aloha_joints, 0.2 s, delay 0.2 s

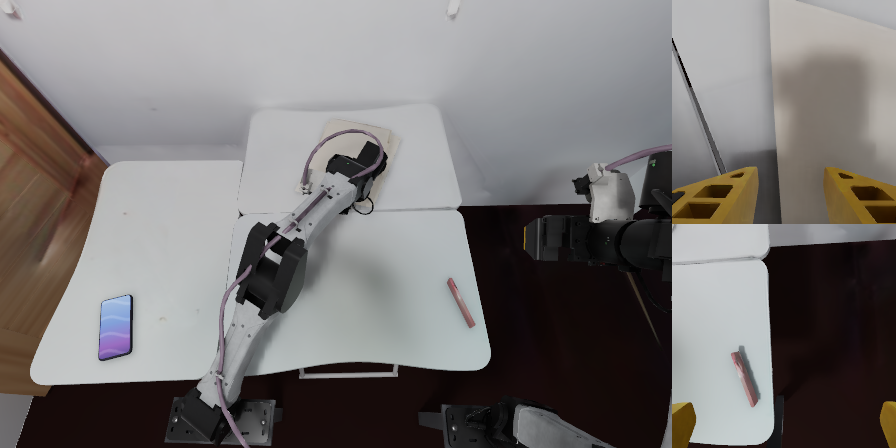R joints -12 76 97 -83 -5 -10, 274 -317 304, 48 -1 -88, 0 -100 1, 94. L joints -31 147 132 -60 -29 -105, 515 66 40, 45 31 -84, 89 -26 37, 33. Camera 29 35 802, 47 2 -88, 3 -100 -1
[-0.535, 2.566, 2.295, -1.044, -0.511, -1.834, 0.35, -0.203, 1.328, 1.696, -1.451, -0.087, -0.183, 1.00]

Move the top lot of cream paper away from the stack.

[-0.534, 2.574, 2.267, -1.026, -0.519, -1.845, 0.33, -0.203, 1.328, 1.696, -1.452, -0.087, -0.183, 1.00]
